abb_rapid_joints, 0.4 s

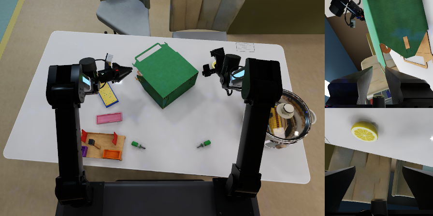R joints -6 144 82 30 -7 -19, 588 -296 97, 81 4 -59, -15 98 -15, 78. L joints 4 156 89 43 70 -52, 531 128 145, 38 -90 -20, 15 27 -95, 24. Camera -3 -4 912, 40 -2 -92, -4 -100 0
T_ROB_R: MoveAbsJ [-6.0,144.2,81.9,30.2,-7.1,-19.0], vmax, fine, tool0;
T_ROB_R: g_MoveTo 78.5;
T_ROB_L: MoveAbsJ [4.0,156.4,89.2,42.6,70.0,-51.8], vmax, fine, tool0;
T_ROB_L: g_MoveTo 24.3;

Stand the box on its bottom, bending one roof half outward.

T_ROB_R: MoveAbsJ [-4.3,150.8,94.5,24.8,7.2,0.8], vmax, fine, tool0;
T_ROB_R: g_MoveTo 79.4;
T_ROB_L: MoveAbsJ [4.1,167.4,96.3,64.4,71.8,-83.1], vmax, fine, tool0;
T_ROB_L: g_MoveTo 23.8;
